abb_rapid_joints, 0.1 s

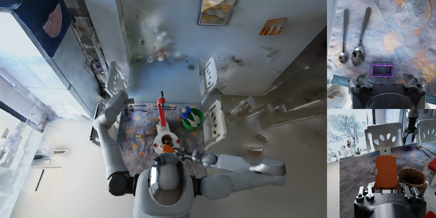R joints 37 14 -124 135 51 4 0, 266 -54 173, 31 80 -51, 93 -37 -1, 54. L joints 153 64 -61 -45 -58 14 57, 620 340 57, 0 -1 -100, -98 -22 0, 85. Camera -87 26 1425, 50 -1 -87, 3 -100 2
T_ROB_R: MoveAbsJ [36.9,13.9,-123.9,134.8,50.9,4.4,-0.2], vmax, fine, tool0;
T_ROB_R: g_MoveTo 54.2;
T_ROB_L: MoveAbsJ [152.6,63.8,-61.0,-45.1,-58.0,13.9,57.4], vmax, fine, tool0;
T_ROB_L: g_MoveTo 84.9;

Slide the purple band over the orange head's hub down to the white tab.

T_ROB_R: MoveAbsJ [37.7,12.4,-124.1,134.9,50.4,4.5,-1.1], vmax, fine, tool0;
T_ROB_R: g_MoveTo 13.7;
T_ROB_L: MoveAbsJ [154.0,64.9,-61.1,-41.8,-58.2,13.4,58.7], vmax, fine, tool0;
T_ROB_L: g_MoveTo 86.1;
